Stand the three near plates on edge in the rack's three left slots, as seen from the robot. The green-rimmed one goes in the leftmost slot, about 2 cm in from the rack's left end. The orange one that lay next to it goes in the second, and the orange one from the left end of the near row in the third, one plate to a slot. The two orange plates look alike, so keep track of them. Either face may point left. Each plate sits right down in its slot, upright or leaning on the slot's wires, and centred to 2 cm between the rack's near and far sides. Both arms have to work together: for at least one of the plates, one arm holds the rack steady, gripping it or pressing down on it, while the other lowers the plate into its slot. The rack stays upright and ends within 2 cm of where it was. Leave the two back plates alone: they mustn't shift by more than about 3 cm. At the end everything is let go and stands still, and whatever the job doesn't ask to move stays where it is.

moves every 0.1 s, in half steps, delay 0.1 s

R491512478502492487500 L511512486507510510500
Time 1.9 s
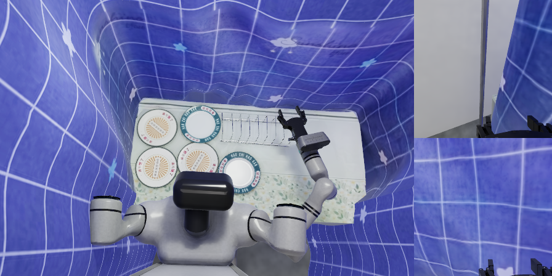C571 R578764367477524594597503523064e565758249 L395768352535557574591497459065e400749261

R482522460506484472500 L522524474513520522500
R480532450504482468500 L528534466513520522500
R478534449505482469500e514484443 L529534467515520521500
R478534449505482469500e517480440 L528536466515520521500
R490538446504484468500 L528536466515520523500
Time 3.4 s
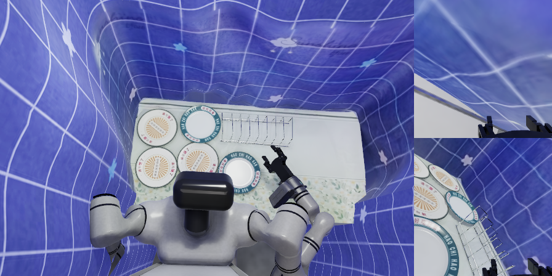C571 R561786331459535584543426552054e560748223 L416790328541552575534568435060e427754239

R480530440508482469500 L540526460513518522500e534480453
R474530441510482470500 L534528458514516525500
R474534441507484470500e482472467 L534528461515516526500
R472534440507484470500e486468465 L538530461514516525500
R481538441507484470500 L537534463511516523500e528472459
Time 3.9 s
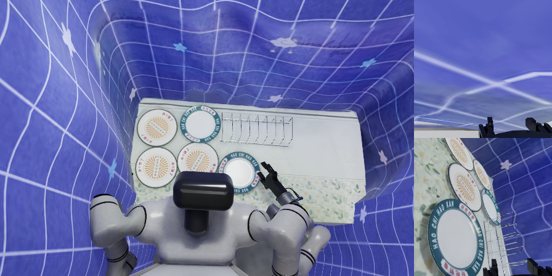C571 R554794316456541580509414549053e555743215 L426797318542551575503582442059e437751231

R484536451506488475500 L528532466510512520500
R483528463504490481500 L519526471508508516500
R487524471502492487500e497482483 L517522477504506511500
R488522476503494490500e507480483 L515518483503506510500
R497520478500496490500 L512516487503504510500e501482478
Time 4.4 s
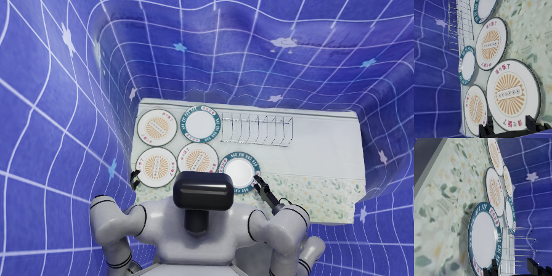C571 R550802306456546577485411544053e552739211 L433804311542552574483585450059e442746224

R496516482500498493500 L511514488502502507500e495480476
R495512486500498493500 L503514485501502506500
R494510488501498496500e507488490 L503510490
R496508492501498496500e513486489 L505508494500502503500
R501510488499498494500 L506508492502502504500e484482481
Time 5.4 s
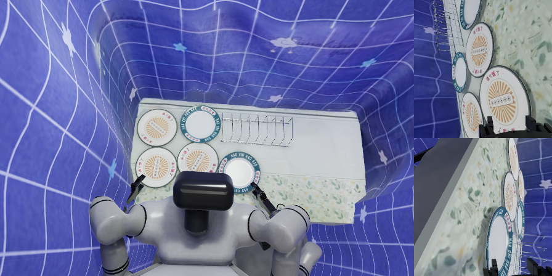C571 R548806301457548576476412542053e552736209 L437808308541552575475585454059e441741218

hold
hold
hold
hold
hold
hold
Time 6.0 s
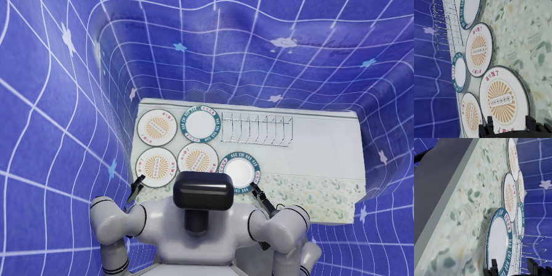C571 R548806301457548576476412542053e553735208 L437808308541553575475585454059e441741218

hold
R500506500 L501506498
R500510500 L503510500
R498512499 L504510501
R496510502 L506508502e475488487
R496510502e513498499 L504510501e467484483
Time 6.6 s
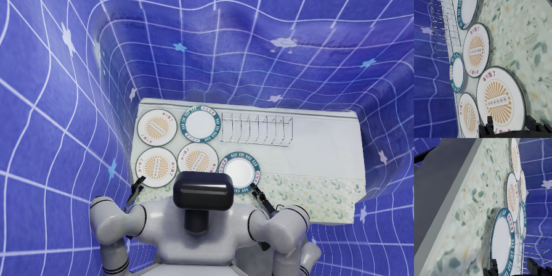C571 R548808300457549576475413542053e554736208 L437810307541553575475585454059e440741218

R496510502e516498499 L498510496
R501512498 L500510497
R500512500 L504510501
R499510502 L504510501e476490492
R498508503 L505502504e471486489
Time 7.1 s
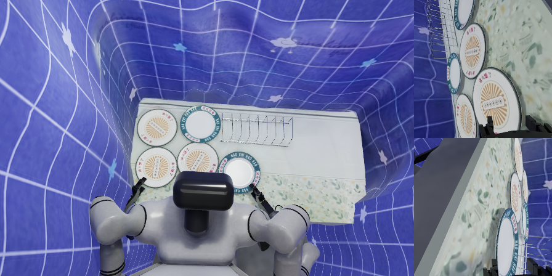C571 R547811300457549576476413542053e555736209 L438813307541553574475585453059e436739216

R496510502
R496510502e512500501
R496508502e514500501
R502510501 Le482490494
R502512501 Le478488493
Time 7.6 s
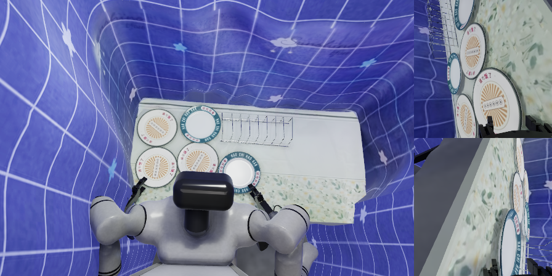C571 R547814300457549576476413542053e557737210 L438813307541553575475585454059e433737215

R499512502
R499510502
R500500500 L500500500
R500500500
hold
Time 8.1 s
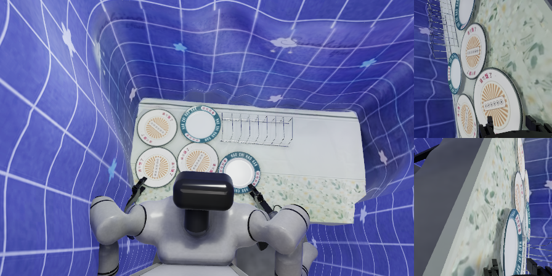C571 R547814301457548577476412541051e557738210 L438813307541553575475585454059e431736214

hold
R500500500
R500498500
hold
hold
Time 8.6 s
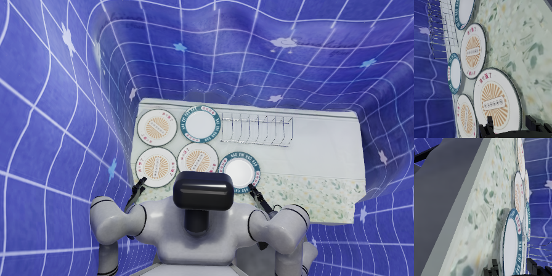C571 R547814301457548576476412542051e557737210 L437813307541553575475585454059e430736214

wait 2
L502504501
L502510501
L502506501
L502506504
L500508503e484498501
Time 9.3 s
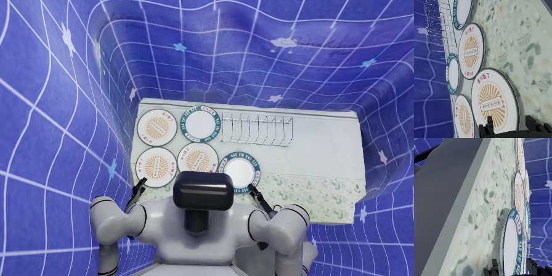C571 R547814301457548576476412542051e557737210 L438814306541553574475585454059e430736215

L500510503e483498503
L500500500
L500500500500500500500
hold
hold
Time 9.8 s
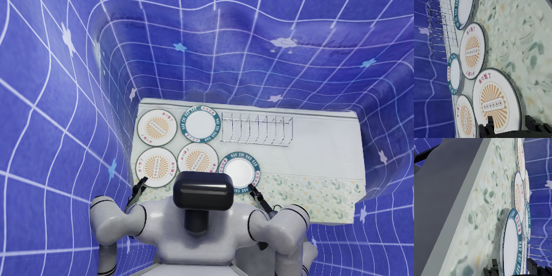C571 R547814301457548576476412542051e557737210 L438814307541552575475585454058e428736215

R496500509 L504502508
R491500516 L507502515
R490498517 L510502517
R492498514 L507502510
R495498514 L506502509
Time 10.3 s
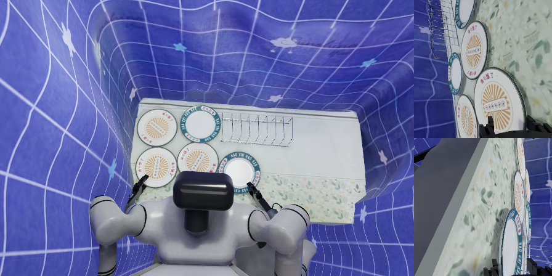C571 R546814302457549576476413542051e557738210 L439814310541552575475586454057e428737216

R494500515 L506502509e487498501
R492498514e514498501 L507502510e486498499
R492498514e516498499 L504502508
R497498510 L504502508
R498498509500500500490 L504502505500500500460
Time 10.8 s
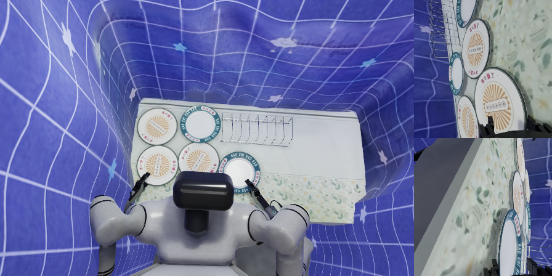C571 R544814305457549576476413542051e558738210 L440814312541552575476586454057e426737216

R499498504 L503502500500500500460
R499498502501500498460 L503498500500500500460
R499500502503500500460 L503498502500500500473
R499500502502500501467 L502498501501500498485
R499498502499500502486
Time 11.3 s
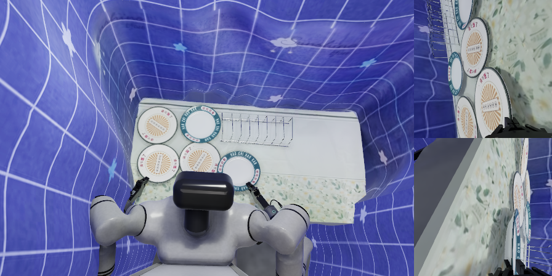C571 R544814306457549576476413542008e559738211 L441815312541552575475585454004e426737216

R499496502
hold
hold
hold
hold
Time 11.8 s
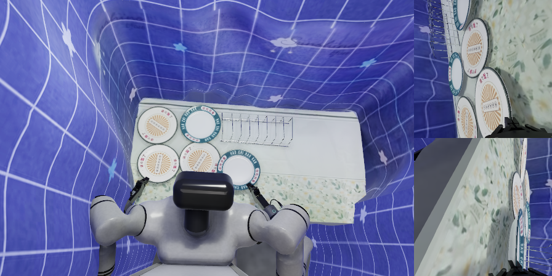C571 R544814306457549576476413542002e559737210 L441815312541552575475586454004e426736216

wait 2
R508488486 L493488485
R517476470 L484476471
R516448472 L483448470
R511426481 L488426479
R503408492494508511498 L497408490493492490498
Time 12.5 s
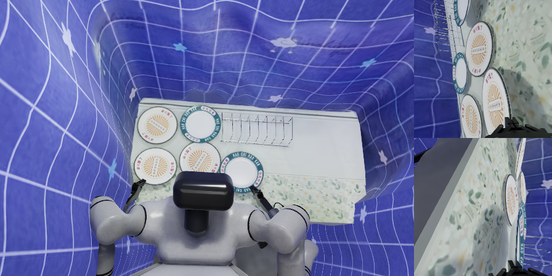C571 R546804302457548576476412542002e559731206 L439804309541551576476586455003e426730212

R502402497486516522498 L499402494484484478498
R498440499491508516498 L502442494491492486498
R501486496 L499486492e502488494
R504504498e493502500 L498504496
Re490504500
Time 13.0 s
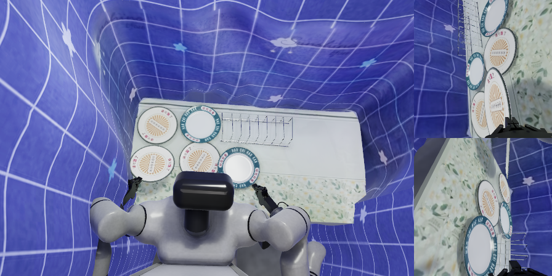C571 R546791302457548576488413548000e561722201 L438792308541552575487585449003e424721207

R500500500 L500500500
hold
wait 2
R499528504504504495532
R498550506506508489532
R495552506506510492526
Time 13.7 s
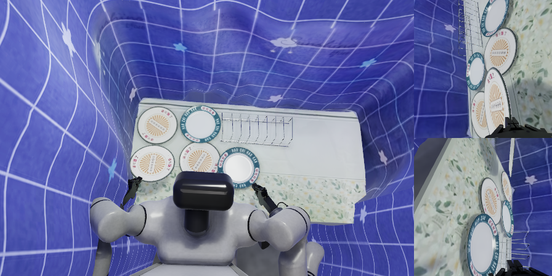C571 R546797302460548578485413547024e557724202 L438792308541552575488585449003e424721207

R499528504504506495508
R496522505501504498520
R495524504501504496520
R495526504501504496514
R496520505
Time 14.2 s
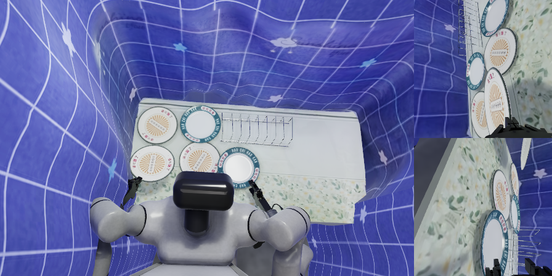C571 R545804303465548580484412546048e550729204 L438792308541552575488585449003e424721207

R498518503501502498500
R496514505502502497500
R496512505
R496514505501502498500e507502500
R498514503e510500500
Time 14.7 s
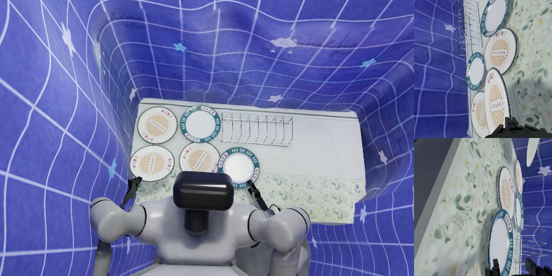C571 R544808303467548581482412545048e548731205 L438792308541552575488585449003e424721207

R500508500
hold
hold
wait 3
R502506501
R500512503
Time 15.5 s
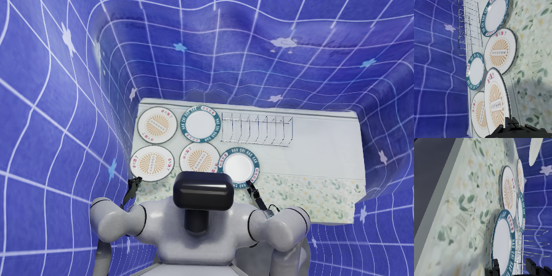C571 R544809303468548581483413545048e549732206 L438792308541552575488585449003e424721207

R500508503
R499506504
R499510504
R498508503e513500499
R498508503e516500499
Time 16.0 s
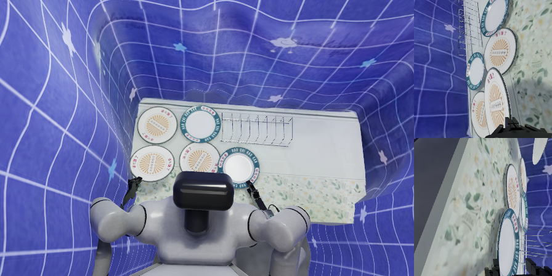C571 R544812304468548582483412545048e550734207 L438792308541552575488585449003e424721207

R502514501
R502512501
R499508502
R499508502
R499508502
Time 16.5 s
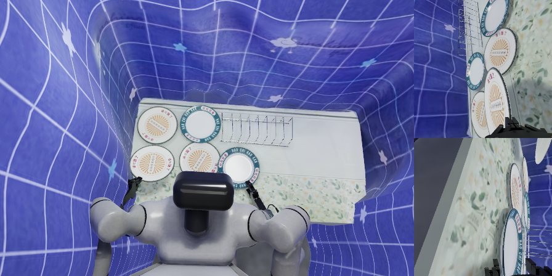C571 R544814304468549581482413545048e552735208 L438792308541552575488585449003e424721207

R500508503e514502501
R500510500e514502501
R502516497
R500500500500500500500
hold
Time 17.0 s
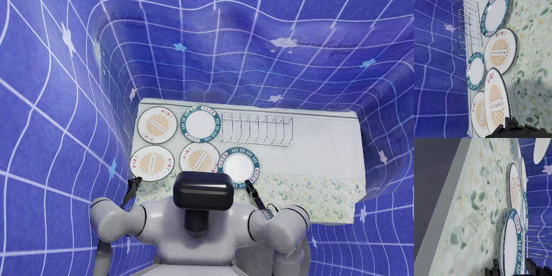C571 R543815305467546582483411543048e553736208 L438792308541552575488585449003e424721207

hold
hold
R497500508
R494500515
R493498517
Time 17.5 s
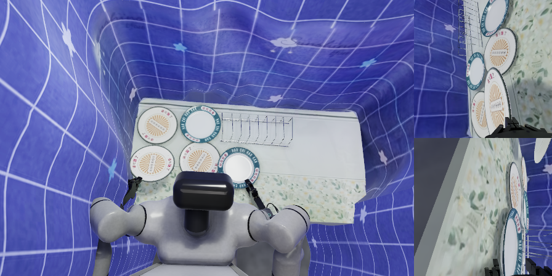C571 R543815306468547582483412544048e553736208 L438792308541552575488585449003e424721207

R494498515
R494498515
R494498515
R494498518e516504505
R494498518e519504504
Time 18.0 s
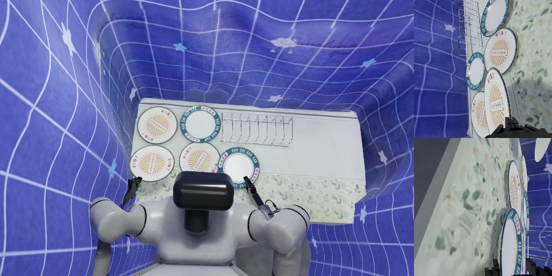C571 R542815309468548582483412544048e554736209 L438792308541552575488585449003e424721207

R498498509502500501460
R500498503502500501460
R499498502502500501462
R498496503503498500481
R498498503
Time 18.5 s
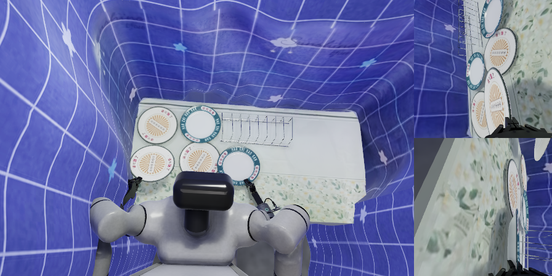C571 R541815310467547582483412544004e556737209 L438792308541552575488585449003e424721207

R498496503
R498496503
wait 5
R506490489
R509480477
R511466471
